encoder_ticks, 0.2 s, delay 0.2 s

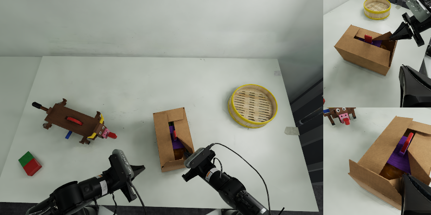R joints 41 58 -29 5 13 -5, 224 -103 167, 60 53 -61, 66 -75 0, 0. L joints -58 52 -53 1 43 -1, 153 58 280, 41 -68 -61, -85 -53 2, 0. Camera 62 -21 943, 42 2 -91, 2 -100 -2
2509,2713,1723,2104,2191,1988,0,1383,2636,1444,2059,2533,2034,0

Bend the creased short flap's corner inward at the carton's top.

2496,2689,1718,2148,2221,1933,0,1383,2636,1444,2059,2533,2034,0
